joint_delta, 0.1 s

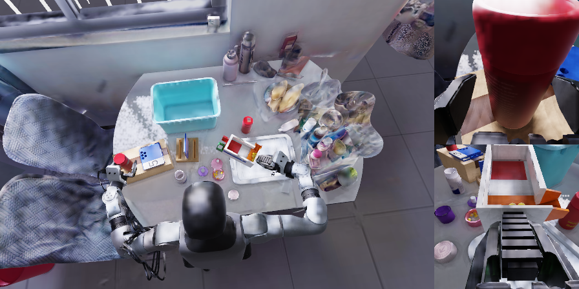R joints 2 -88 9 4 73 -19 60, 261 -215 167, 48 81 -35, 86 -52 -1, 22. L joints 1 59 22 11 -51 10 -31, 314 354 117, 95 -16 -26, -17 -99 0, 78. Camera -21 -20 1068, 37 -2 -93, -8 -100 -1

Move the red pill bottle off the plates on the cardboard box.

R500500500500500500500478 L640503606417451509485501
